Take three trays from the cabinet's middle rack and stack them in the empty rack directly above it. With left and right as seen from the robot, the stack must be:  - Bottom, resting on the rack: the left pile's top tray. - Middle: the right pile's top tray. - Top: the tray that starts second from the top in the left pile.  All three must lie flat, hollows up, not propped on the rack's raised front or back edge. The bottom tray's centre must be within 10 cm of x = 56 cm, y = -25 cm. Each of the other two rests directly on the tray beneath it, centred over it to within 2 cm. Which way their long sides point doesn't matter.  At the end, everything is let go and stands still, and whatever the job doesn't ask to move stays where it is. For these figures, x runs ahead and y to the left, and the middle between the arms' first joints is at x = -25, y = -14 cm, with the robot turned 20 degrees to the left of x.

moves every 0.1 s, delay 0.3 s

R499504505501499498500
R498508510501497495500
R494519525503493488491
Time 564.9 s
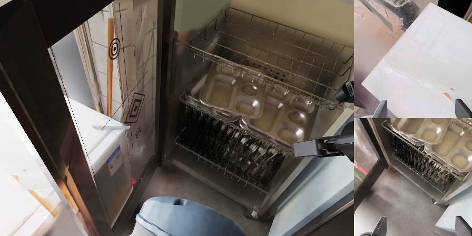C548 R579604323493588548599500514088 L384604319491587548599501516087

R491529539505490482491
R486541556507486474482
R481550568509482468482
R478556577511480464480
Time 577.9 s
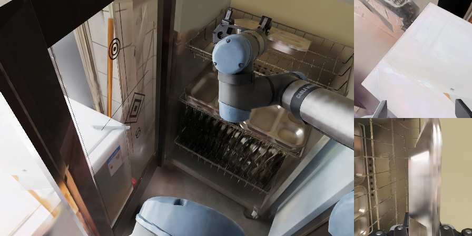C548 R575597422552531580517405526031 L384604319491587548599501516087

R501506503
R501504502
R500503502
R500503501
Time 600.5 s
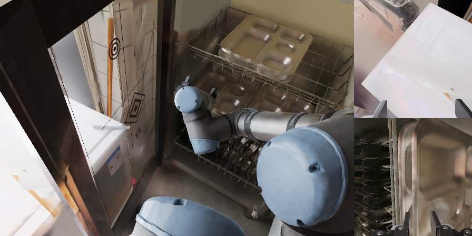C548 R549673422539568562536426557030 L384604319491587548599501516087

R506509510
R505507507
R502505504500500500470
R501505501500500500470
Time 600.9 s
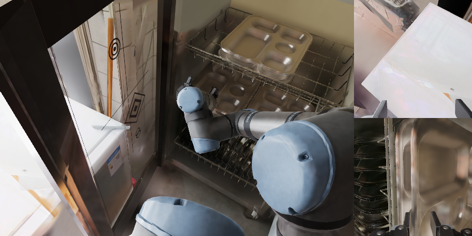C548 R551677426539568562536426557030 L384604319491587548599501516087

R500503500500500500470
R499502499
R499497497502500499480
R498493495505500497480
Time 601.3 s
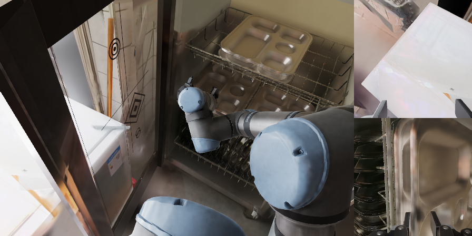C548 R551678427539568562536426557025 L384604319491587548599501516087

R496488491509500494480
R495484487513499492490
R493483483516499490481
R492482479518498488483
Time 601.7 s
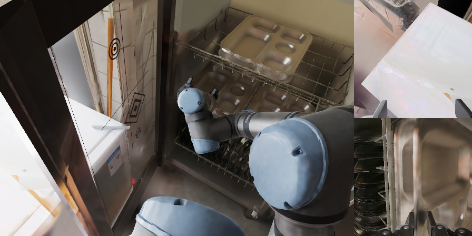C548 R551677426540566563535425556019 L384604319491587548599501516087

R491484473520498487485
R489486468522498486486
R488490463522498487487
R486494458522497487488
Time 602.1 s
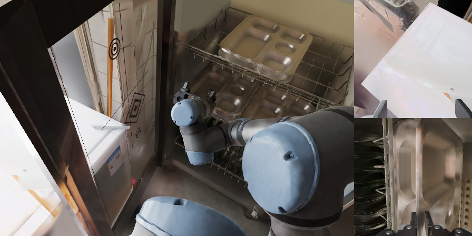C548 R550674423544555571529416547014 L384604319491587548599501516087

R487499458519497489489
R487502458516497491490
R490503465512498493491
R492503472509499495491
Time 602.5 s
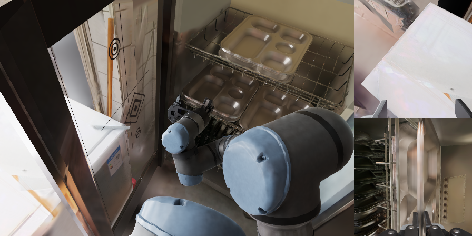C548 R547671415547536581518407531010 L384604319491587548599501516087

R494504482505499497492
R495505489503499498492
R496507495501500499514
R496509498501500499513
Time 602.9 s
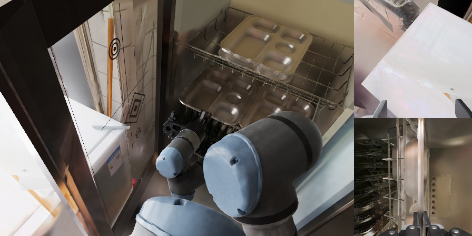C548 R544671407547523585511403520009 L384604319491587548599501516087

R496509503500500500530
R497510507500500500530
R499508514500500500533
R502506520500500500527
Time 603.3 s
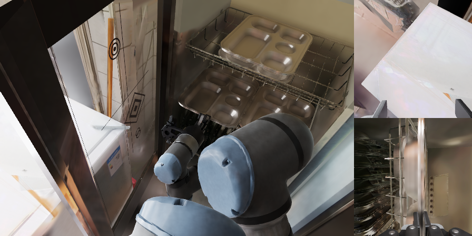C548 R543672405547521586510402518012 L384604319491587548599501516087

R504505524500500500515
R505504526500500500510
R505503523
R505502519
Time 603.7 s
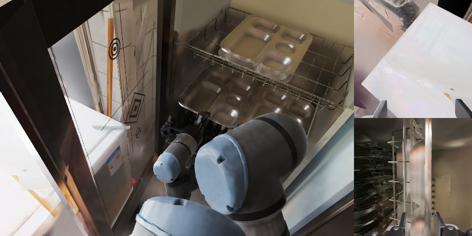C548 R543674408547521586510402518042 L384604319491587548599501516087

R503501513
R502501508
R501501505500500500460
R501501503500500500460
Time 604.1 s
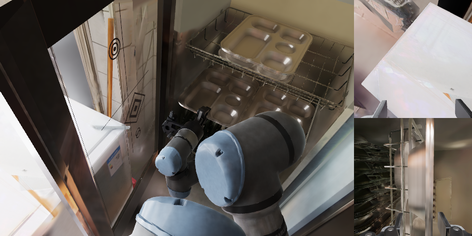C548 R544675414547521586510402518049 L384604319491587548599501516087

R501492502499500500460
R501483501
R500467500499500500465
R500452499499500501467
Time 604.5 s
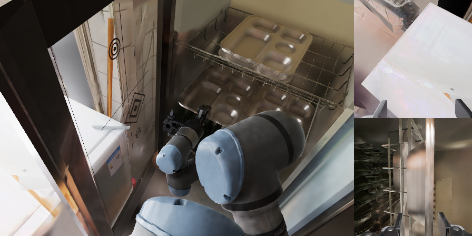C548 R544675415547521586510402518042 L384604319491587548599501516087

R500452499499500501468
R500456498499500501469
R500468498499500501469
R501479498500500500469
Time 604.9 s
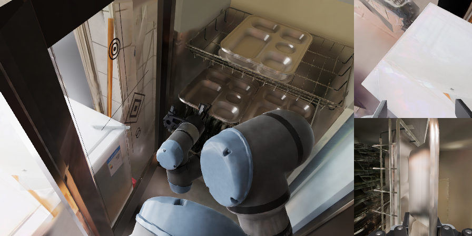C548 R544669416547522585510402519031 L384604319491587548599501516087

R501487499
R501492499
R501494499
R500495499
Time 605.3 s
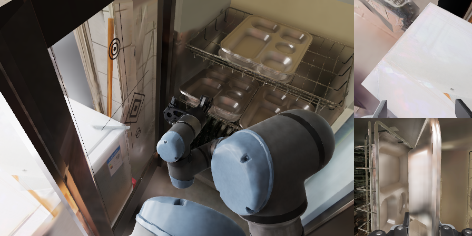C548 R544661416547523585511403520031 L384604319491587548599501516087

R500496499
R500497499
R500498499
hold
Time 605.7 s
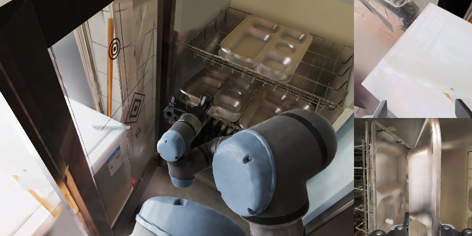C548 R544661416547523585510403520031 L384604319491587548599501516087

hold
hold
hold
hold
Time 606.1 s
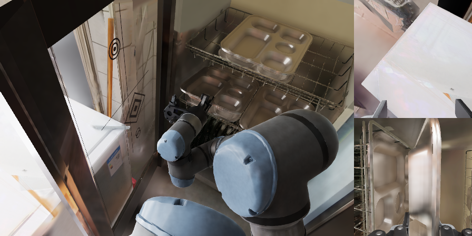C548 R544660415547522585510403520031 L384604319491587548599501516087

R499495494499500501490
R497488488
R494470472497500502490
R491453457496501503490
R488439444494501503490
R486429434493502504490
R485427430492502504490
R485426429491502505490
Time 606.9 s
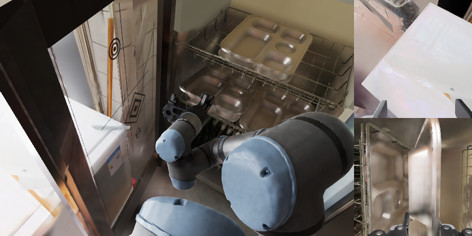C548 R542652408547525585513403522031 L384604319491587548599501516087

R485430431490502506490
R486433433489502506490
R486438435488502507490
R486441438487503508490
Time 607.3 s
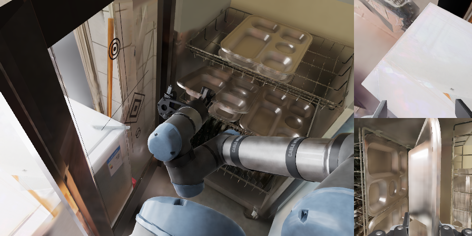C548 R539636394547532582516405528031 L384604319491587548599501516087

R486443440487503508490
R486445442486503509490
R487443445487503508490
R488440448488503507490
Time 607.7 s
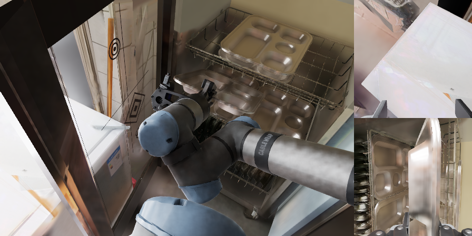C548 R535621379546543578522410536031 L384604319491587548599501516087

R491433454490502506490
R494427460492502505490
R498419468495501503490
R501413474498501501490
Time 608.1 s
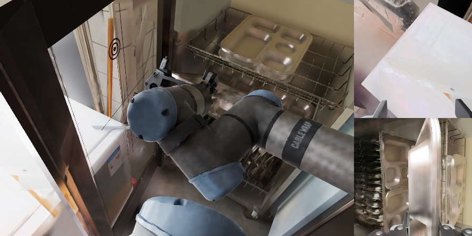C548 R531606364544555571530416546031 L384604319491587548599501516087

R505414484501501499490
R508418491503500497490
R514433504506500496490
R518447514507500495490
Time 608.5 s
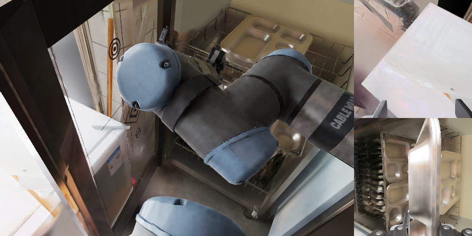C548 R530589357543559568532419549031 L384604319491587548599501516087

R524470527509500494490
R529488538511500493490
R534504548512500492490
R537517553513501491490
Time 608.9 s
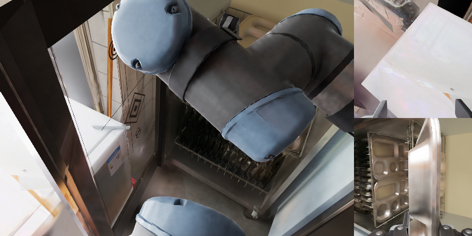C548 R533572357545555571530416546031 L384604319491587548599501516087

R539523557513501490490
R541526559513501490490
R542528561512501491490
R543528562512501491490
